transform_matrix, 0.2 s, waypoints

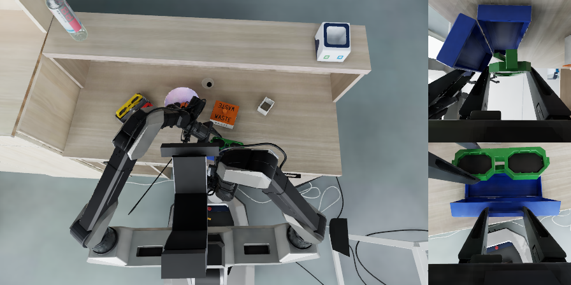R 236 -86 76, 73 -19 -66, -27 -96 -1, 44. L 325 -59 72, -24 -68 -69, 96 -27 -7, 46. Camera 30 -49 1002, 30 0 -95, -2 -100 -1
right matrix: 0.631 -0.268 0.728 0.236 -0.185 -0.963 -0.195 -0.086 0.753 -0.011 -0.658 0.076; gripper: 0.044
left matrix: 0.141 0.959 -0.244 0.325 0.680 -0.273 -0.681 -0.059 -0.720 -0.070 -0.691 0.072; gripper: 0.046

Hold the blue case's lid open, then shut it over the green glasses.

right matrix: 0.634 -0.269 0.725 0.236 -0.185 -0.963 -0.196 -0.087 0.751 -0.010 -0.660 0.076; gripper: 0.038
left matrix: 0.146 0.960 -0.240 0.319 0.680 -0.274 -0.681 -0.063 -0.719 -0.063 -0.692 0.064; gripper: 0.000
